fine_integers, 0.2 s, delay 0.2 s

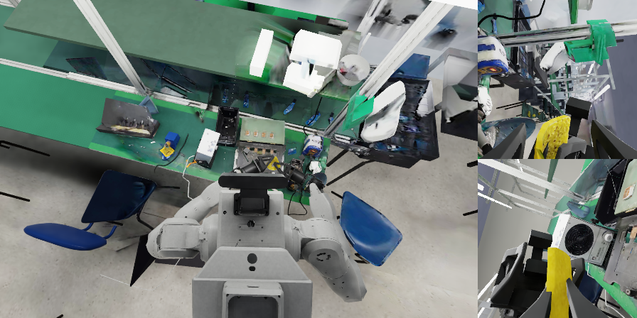R 347 -142 270, 53 85 -3, 31 -22 -92, 11. L 370 -115 280, 50 -87 -2, -8 -8 99, 56. Camera 8 28 1436, 30 1 -95, 1 -100 -1
34720,-14164,27045,-16422,1391,-7333,1073,37028,-11465,27954,15817,3324,4921,5563

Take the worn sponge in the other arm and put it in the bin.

34726,-14190,27063,-16425,1377,-7339,610,37078,-11468,27629,15859,3371,4886,4174
